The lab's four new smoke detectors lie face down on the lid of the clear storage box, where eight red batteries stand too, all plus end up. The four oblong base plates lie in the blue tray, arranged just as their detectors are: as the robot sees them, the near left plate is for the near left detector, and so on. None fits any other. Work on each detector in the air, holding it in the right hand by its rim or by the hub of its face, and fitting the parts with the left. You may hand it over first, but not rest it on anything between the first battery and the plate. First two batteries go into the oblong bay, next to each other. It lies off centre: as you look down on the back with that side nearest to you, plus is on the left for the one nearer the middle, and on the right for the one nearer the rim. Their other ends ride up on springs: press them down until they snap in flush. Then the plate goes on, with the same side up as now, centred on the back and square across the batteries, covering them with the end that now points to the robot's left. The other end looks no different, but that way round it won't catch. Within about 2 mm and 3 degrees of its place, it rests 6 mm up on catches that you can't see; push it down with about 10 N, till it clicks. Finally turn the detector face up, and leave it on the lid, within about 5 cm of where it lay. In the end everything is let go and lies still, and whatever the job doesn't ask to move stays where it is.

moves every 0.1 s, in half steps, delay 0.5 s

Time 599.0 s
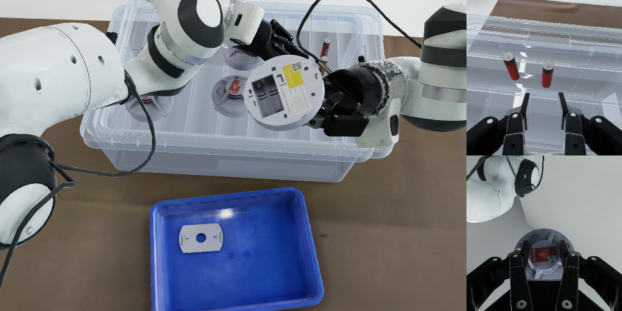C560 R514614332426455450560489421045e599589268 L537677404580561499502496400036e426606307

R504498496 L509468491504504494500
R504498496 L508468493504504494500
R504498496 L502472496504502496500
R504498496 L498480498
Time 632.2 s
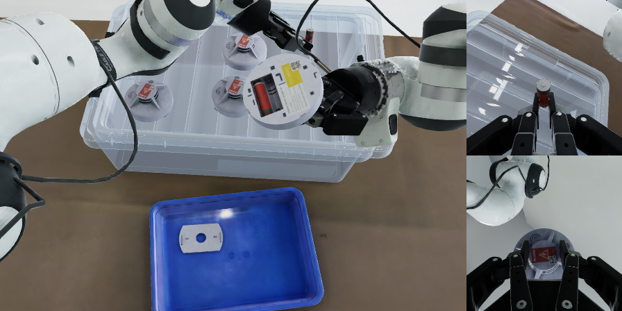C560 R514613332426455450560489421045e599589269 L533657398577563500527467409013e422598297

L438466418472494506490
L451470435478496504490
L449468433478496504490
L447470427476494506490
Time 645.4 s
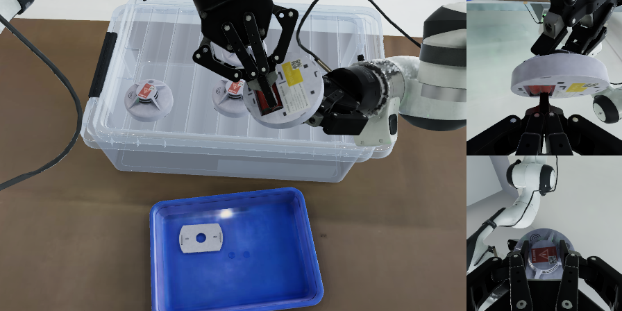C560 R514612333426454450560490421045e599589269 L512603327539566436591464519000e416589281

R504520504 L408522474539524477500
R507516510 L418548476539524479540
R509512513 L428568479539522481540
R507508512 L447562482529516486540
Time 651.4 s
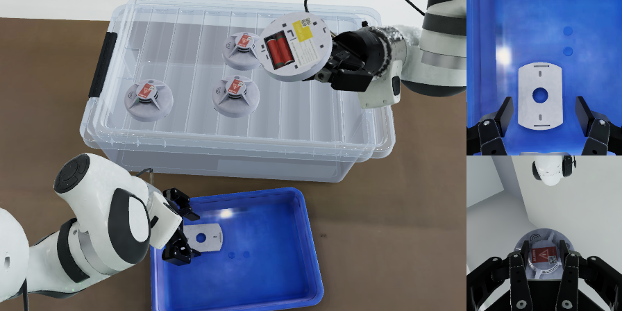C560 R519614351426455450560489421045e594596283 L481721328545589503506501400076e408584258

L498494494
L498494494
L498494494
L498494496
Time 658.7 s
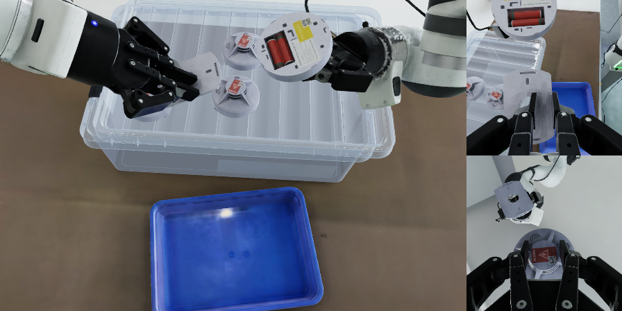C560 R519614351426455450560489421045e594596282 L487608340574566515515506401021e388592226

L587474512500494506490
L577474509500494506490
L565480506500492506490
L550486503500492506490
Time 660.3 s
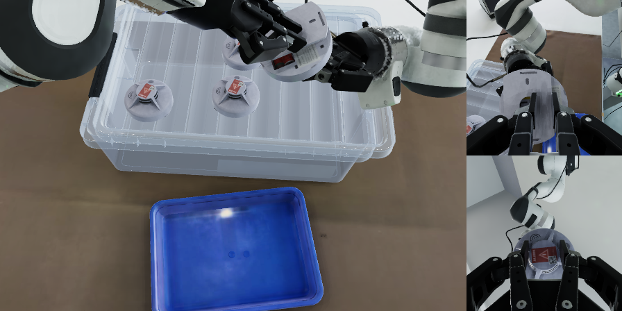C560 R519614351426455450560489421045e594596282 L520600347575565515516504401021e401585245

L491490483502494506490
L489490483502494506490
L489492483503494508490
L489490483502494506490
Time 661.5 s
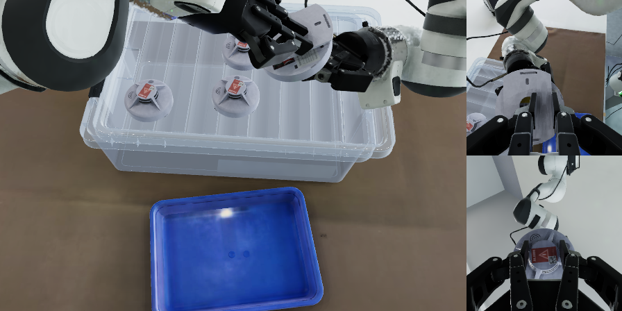C560 R518614351426455450560489421045e594596282 L521599346573566518518506402020e401585244

hold
hold
hold
hold
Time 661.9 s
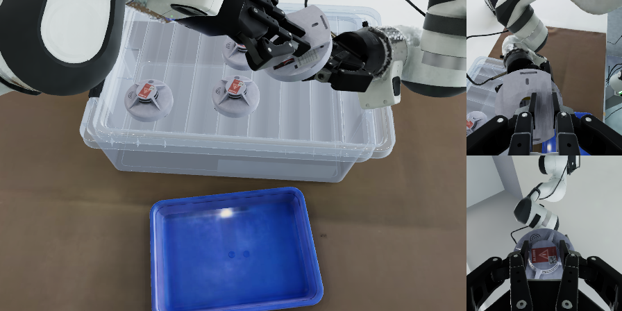C560 R518614351426455450560489421045e594596282 L520599346572567518519506402020e401585243

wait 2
L502504500500504500490
L500508500
L502512500500506500490
L504516502500508500490
L504512502500508498490
L506510502500506498490
L508510501500506496490
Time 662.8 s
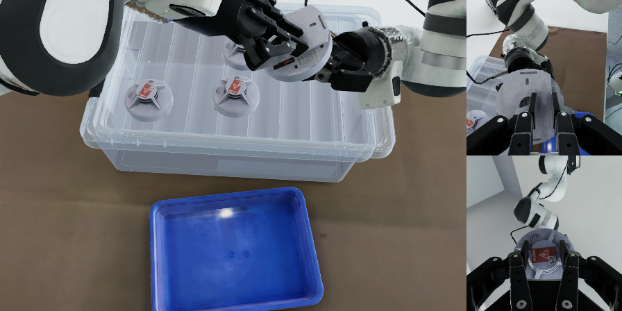C560 R518614351426455450560489421045e594596282 L520600346572567519519506402020e401586243

L508510501500506496490
L508510501498504496490
L508508501
L508508501
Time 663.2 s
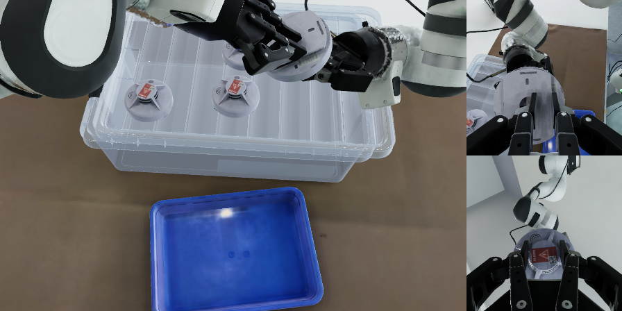C560 R518614351426455450560489421045e594596282 L519602346571568518518507402020e401586243

L508508501
L508508501
L508508503
L506508504
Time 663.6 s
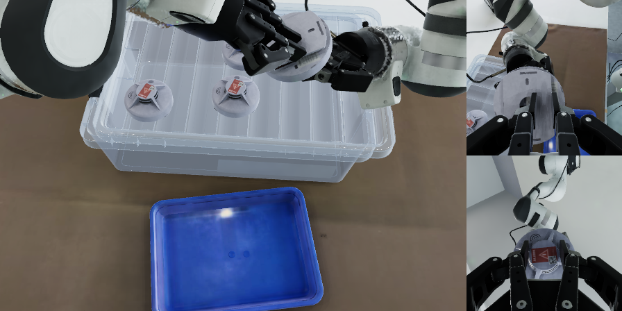C560 R519614351426455450560489421045e594596282 L519602346571568518518507402020e401586243

L506506504
L506506504
L506506502
L506506502
L506504502
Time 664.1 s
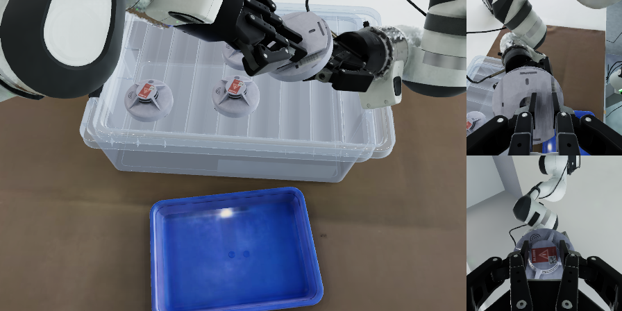C560 R519614351426455450560489421045e594596282 L520602346573567517517506402020e401586243

L506504502
L506504502
L506504502
L506504502
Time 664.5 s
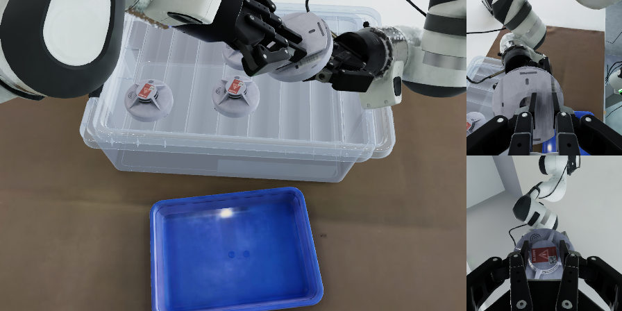C560 R519614351426456450560488421045e594596282 L520602346573566517517506402020e401586243

L506504502
L506504502
L504504502
L506504504
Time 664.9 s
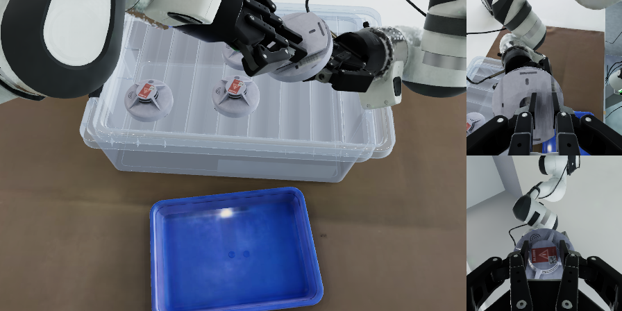C560 R519614351426456450560488421045e594596282 L520602346573566517517506402020e401585243

L506502504
L508502505
L508500505
L508498505
L506498506
L506500506
L506506504
L506506504
L508512503
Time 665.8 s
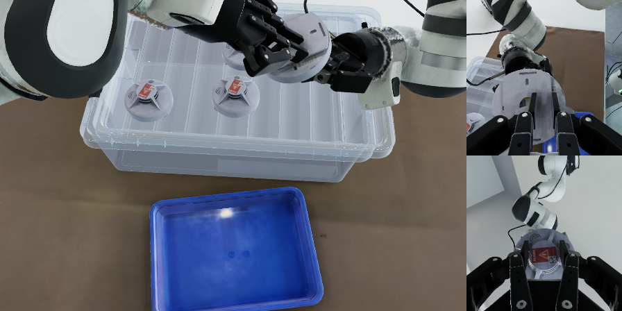C560 R518614351426455450560489421045e594596282 L520603346573566516517506402020e401585243

L508518503
L508518503
L508522503
L508524501
L508524501
L508524501
L508524501
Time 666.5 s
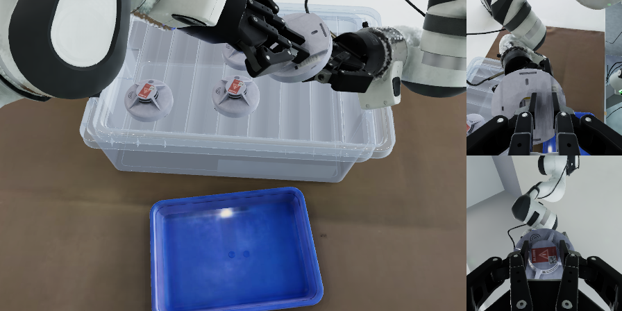C560 R519614351426455450560489421045e594596282 L521603346573566516516506402020e401585244

L508524501
L508524501
L508524501
L508524501
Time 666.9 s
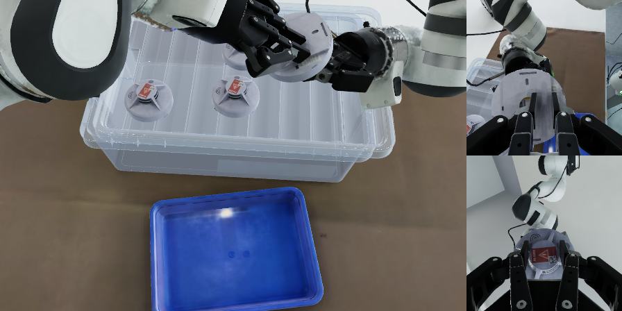C560 R519614351426456450560489421045e594596282 L521603347574566517516507402020e401585244

L508524501
L508524501
L508524501
L508524501
L508524501
L508524501
L504514500
L500502498
L500502498498500502514
L500502498498500502512
L500502498498500502512
L500502498498500502506
R496502502
R496502502
R496504502
R496502502
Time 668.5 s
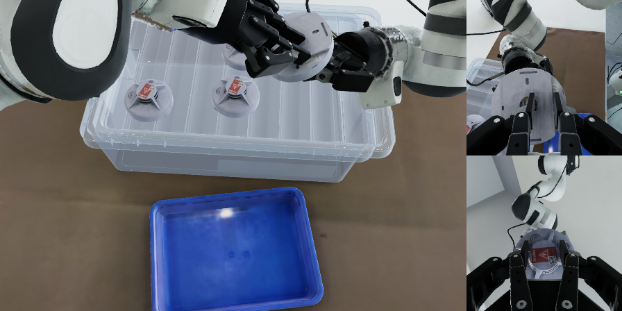C560 R519613351426455450561489421044e594596282 L521603347574566517516507402033e401585244

R496502502
R496502502
R496502502
R498502502 L498494496
R498502502 L496488494
R498502502 L479476489
R498502502 L463464487
L435466480
R504502504 L410468474
R512504505 L400472471
R517506509502504500490 L386482474
R513510513506506500490 L382490474
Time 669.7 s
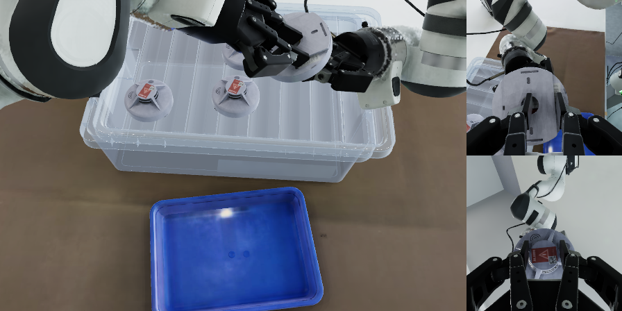C560 R518613350426455450561489421045e594596282 L520603347573566516516506401032e400585243

R507514514508508499490 L382494474
R503514512508508501490 L410490474
R493518517514512501490 L412492480
R488522523520518501490 L409494488
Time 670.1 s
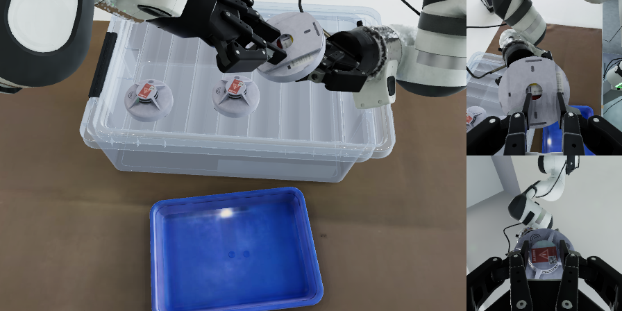C560 R516613350426456449560489421045e594596282 L512602346573567514516504401032e398586241

R482524527524520500490 L399498495
R485522521522516498490 L413494494
R483524519524516498490 L411494492
R479526521528518498490 L407494492
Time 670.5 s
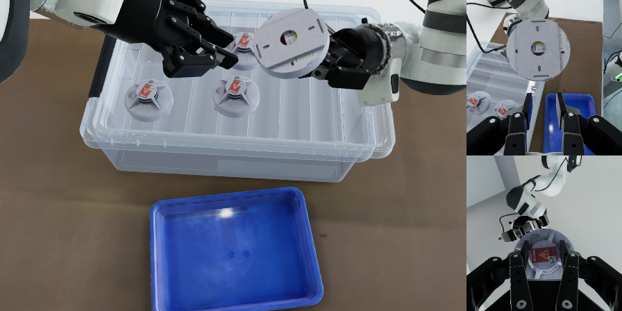C560 R517613352425456451558491419045e594596282 L497604346573567515516505401032e392588235

R474530524532522498490 L395498495
R479530515526516496490 L411494492
R479530515528516494490 L407494492
R479532515530516494490 L403496495506498504500
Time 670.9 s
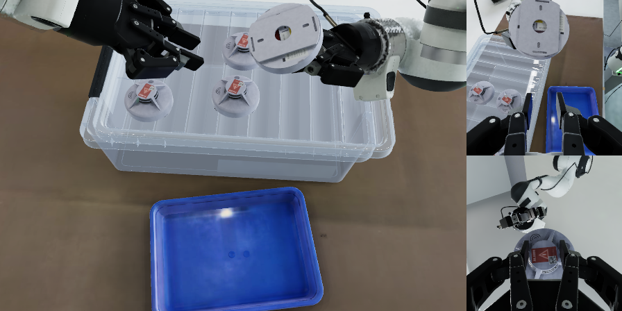C560 R515613355421459454552498414045e594596282 L487607349573567514515504401032e390589233

R477536520534518494490 L392500497506498504500
R483534513530514492490 L407496492504498504500
R481536513530514492490 L407496492
R481536515532514492490 L403498493504498504500
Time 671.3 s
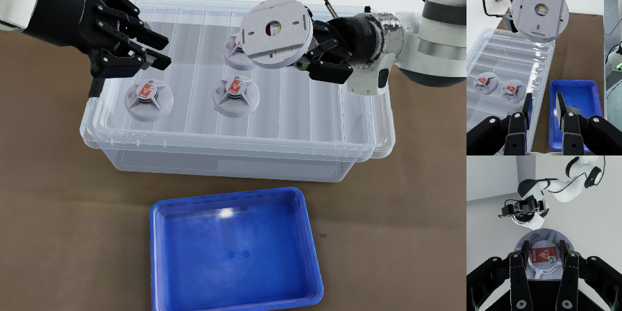C560 R512614359417464458542508410045e594595281 L475610351574566514515503401032e387590231

R477538520536516492490 L393500495506498504500
R483536513530512492490 L409496492506498504500
R483536515531512490490 L409496492504498504500
R481538517533512490490 L405496490
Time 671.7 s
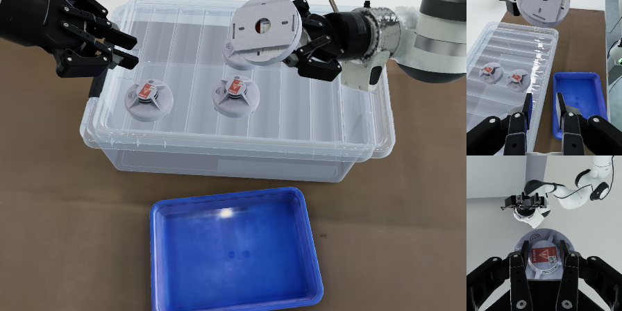C560 R509615363413468462534518408045e594595281 L464613354574566514515504401032e386590231

R479540521537514489490 L395498495
R483536515531510490490 L411494492
R483538515531510490490 L410494496
R483538517533510488490 L406496498
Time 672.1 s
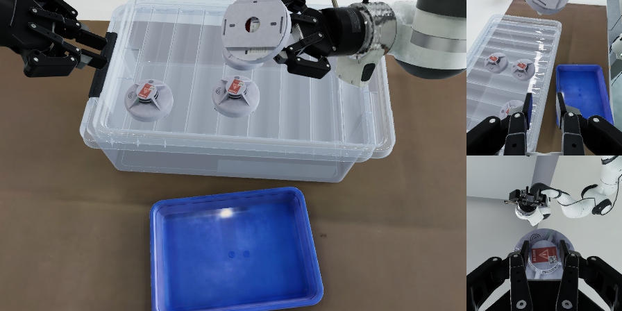C560 R506616366410473465527529408045e593595280 L453615357574566514515504401032e385591231

R479540521537512487490 L396500503
R485536515531508488490 L412496500
R483538515533510488490 L410496504
R481540519537510487490 L406496508
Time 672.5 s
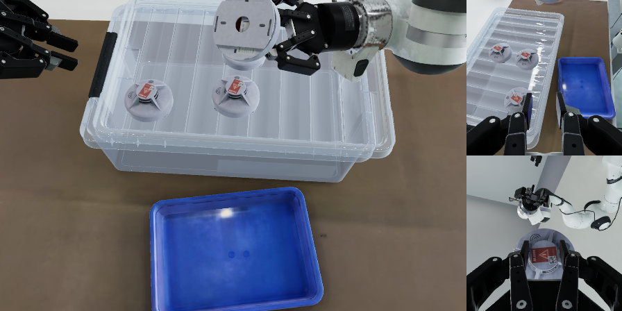C560 R503618369407479469521540411045e593595280 L441618358574565514515504401032e383591231

R479542521539512485490 L401498513502498506500
R474542528547512485490 L405494515502498506500
R470544534553514482490 L413492512500498506500
R467546538557514480490 L436486506500500506500
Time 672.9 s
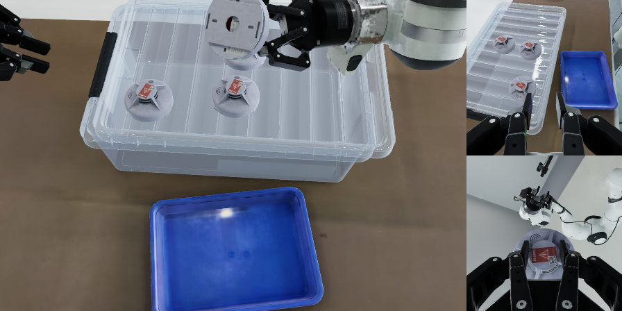C560 R501619373405484472517549415045e592595280 L431621359575565515515505401032e382591231

R467546540559512478490 L456482501501500508500
R465546541559510478490 L468478498501500508500
R465548543560510476490 L474476494501498508500
R465550545560508476490 L474476494500498506500
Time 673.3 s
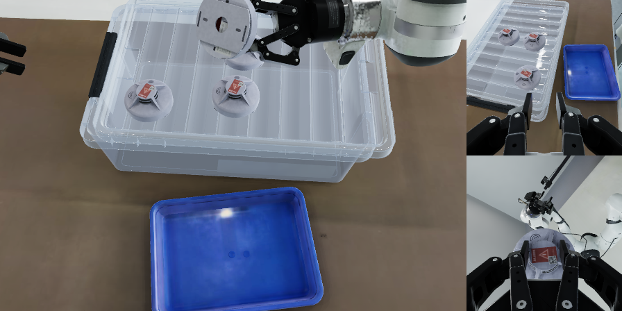C560 R497621377403492478513562423045e591595279 L421624362575564515516505401032e381591233

R463552547560506474490 L475476492502498506500
R463554549560504474490 L478478494
R462556553560504472490 L483486493
R460560557560502470490 L494494494
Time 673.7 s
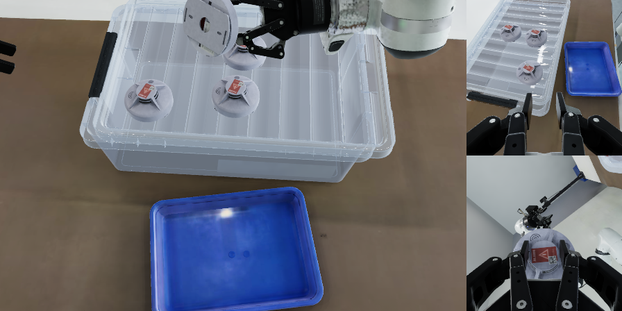C560 R492623383401504486511579440045e590595278 L417625363575564515515505401032e381590235

R458560557558500468490 L502498496
R456560559558498466490 L506502498
R456558559558496466490 L504502498
R456558561560496466490
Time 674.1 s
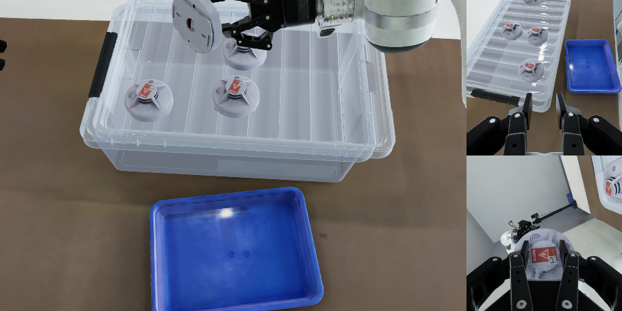C560 R487625389401516496516592465045e587595278 L414622363574566516516507401032e381590235

R456558561560494464490
R456558563558494462490
R456558563558492462490
R456556565555492460490
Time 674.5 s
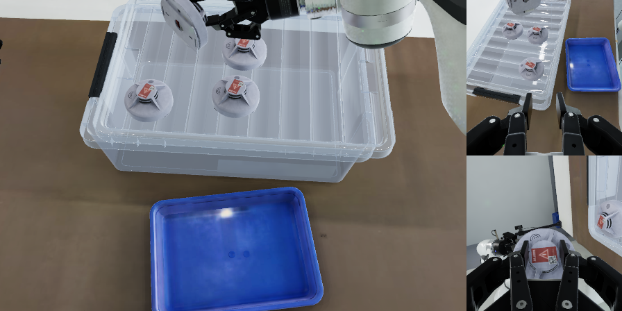C560 R482628394404526504526595485045e584596279 L414621362573566516515507401032e382590234

R458558565555490458490
R458556567555488458490
R458556567555488456490
R459556569555486454490
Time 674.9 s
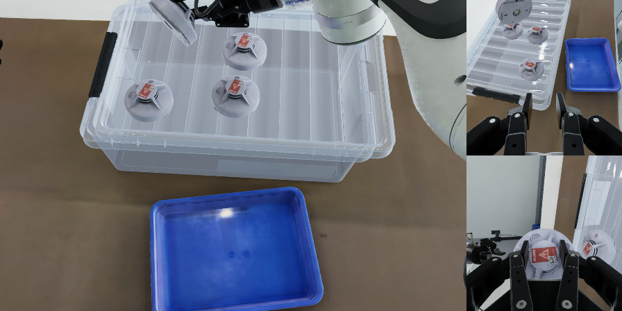C560 R475631401409538513540591512045e578600281 L414621362573566516516506401032e382590234

R459558569553486454490
R458558567553484452490
R460562567553484452490
R464570561551484450490
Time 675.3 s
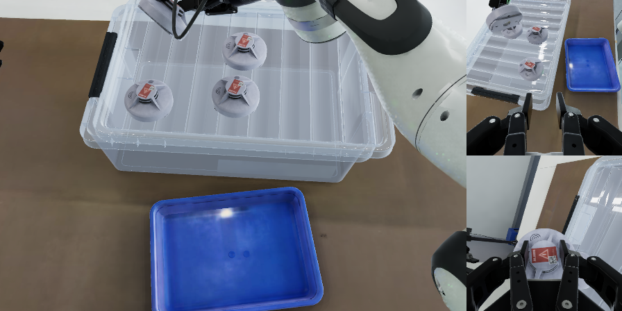C560 R470634406414547520551580530045e573604284 L414622362573566516516506401032e382590234

R468576556551482448490
R472582552548482447490
R475586548548480447490
R479588548546480447490
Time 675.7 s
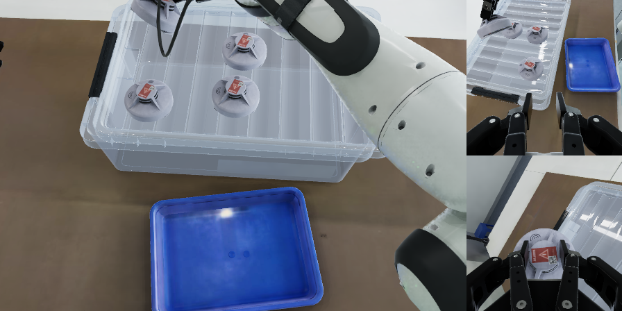C560 R465637413423557528563559551045e566611288 L414622362573566516516506401032e382590234

R481590545544480447490
R485596541537482453490
R487602539531484460490
R492586533522488470490
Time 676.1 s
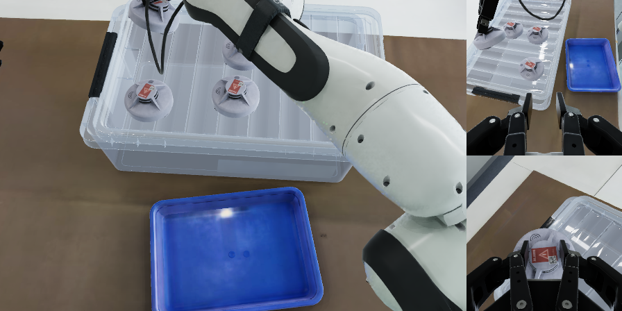C560 R461643418432564535568538563045e561618291 L414622362573566516516506402032e382590234

R498582528516490477490
R502576524515492481490
R505574522513492481490
R505566520511494483490
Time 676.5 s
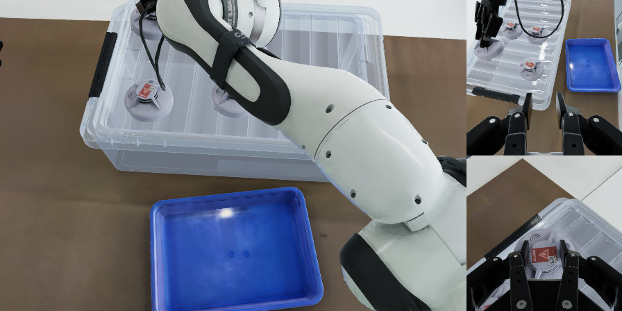C560 R458652421441570541568515572045e557626294 L414622362573566516516506402032e382590234

R505566516509494483490
R505562514509494485490
R505562512509492485490
R505562510509492485490
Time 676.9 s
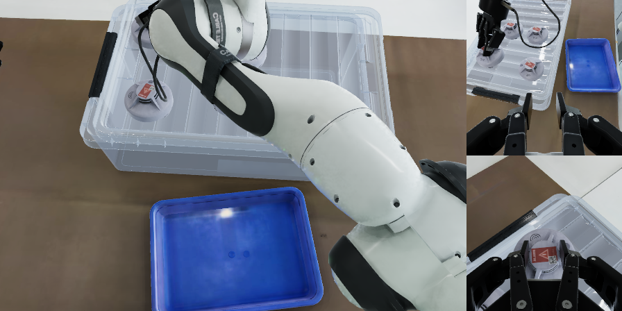C560 R456659423444571543567508574045e555631296 L414622362573566516516506402032e382590234

R505560508507492485490
R506560506507492487490
R506560506507492487490
R506554506505492488490
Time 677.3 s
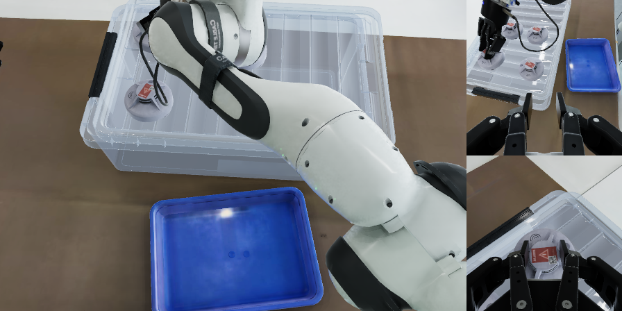C560 R456663425445571544567507574045e554633296 L414622362573566516516506402032e382590234

R506550504505492488490
R506544504505492488490
R506542504505492488490
R506542504505492488490
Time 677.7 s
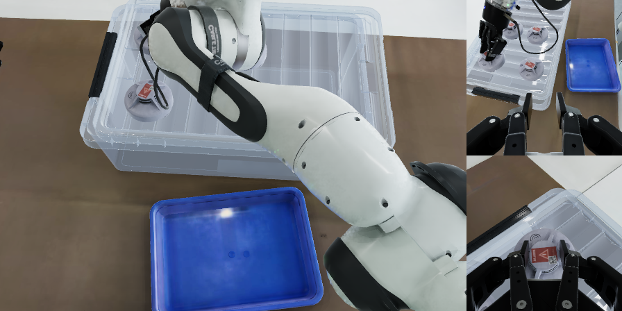C560 R456666425445571544567506574045e554634296 L414622362573566516516506402032e382590234

R506542504505492488490
R506538504505494490490
R506528506503496492490
R504512504504498494490
R504504502
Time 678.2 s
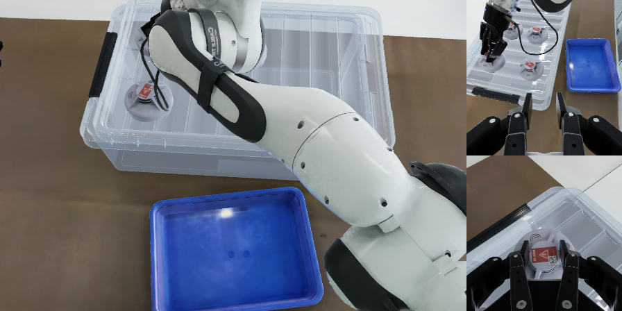C560 R456667425445571544567506574045e553634296 L414622362573566516516506402032e382590234

R504504502
R504504502
R504504502
R504504502
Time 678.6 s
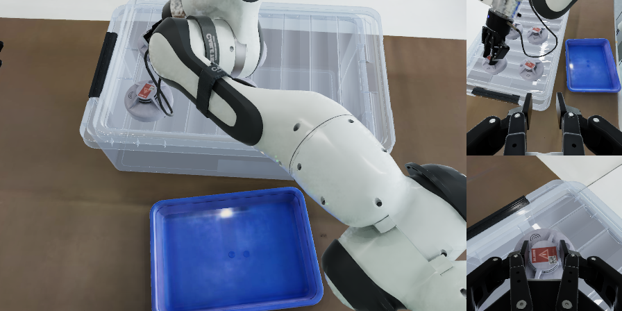C560 R456672425447572544565502576045e553635297 L414622362573566516516506402032e382590234

R504504502
R504504502
R504504502
R504504502
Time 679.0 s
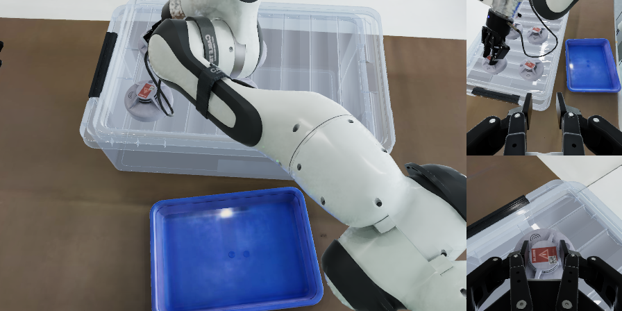C560 R456672425447572544565500576045e553635297 L414622362573566516516506402032e382590234

R504504502
R504504502498502500516
R504504502498502500516
R502504502498502500516
R502502500498502500512
R494496496
R492496495
R494496494
R494494494
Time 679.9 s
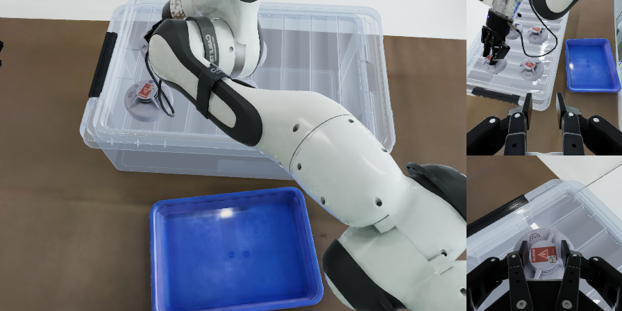C560 R457672426448573545565500576054e553635297 L414622362573566516516506402032e382590234

R494494494
R494494494
R494494496
R498488498
R500482500
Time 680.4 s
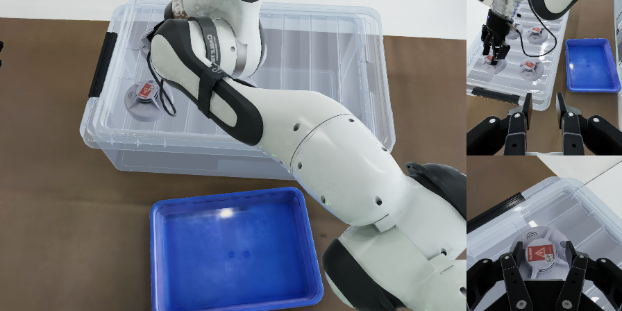C560 R457673426448573545565500576061e553635297 L414622362573566516516506402032e382590234

R504466498
R508454497
R513430491
R517412487
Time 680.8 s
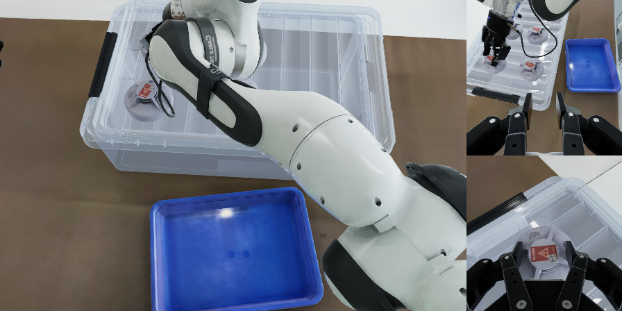C560 R457673425448573544565501576061e553635297 L414622362573566516516506402032e382590234

R527386480
R532370474
R544368467
R556376462
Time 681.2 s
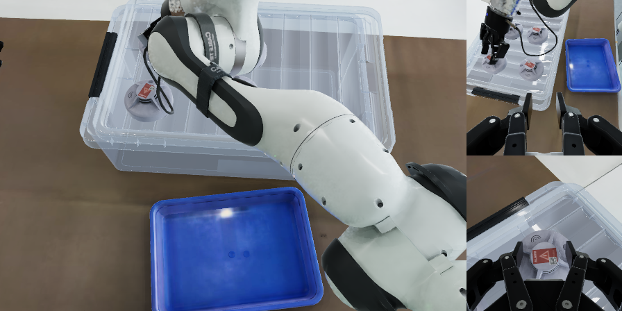C560 R456668425448573545565500576061e554634297 L414622362573566516516506402032e382590234

R571414455
R583452446
R586482440
R592498434
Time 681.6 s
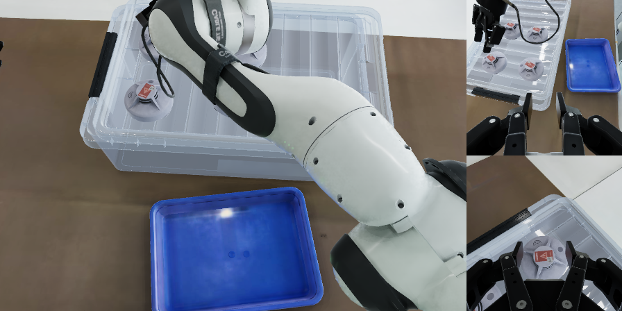C560 R459653424448572545565500576061e556629295 L414622362573566516516506402032e382590234

R595504429498494500500
R599508427500494500500
R576510435500492500500
R576510433500492500500
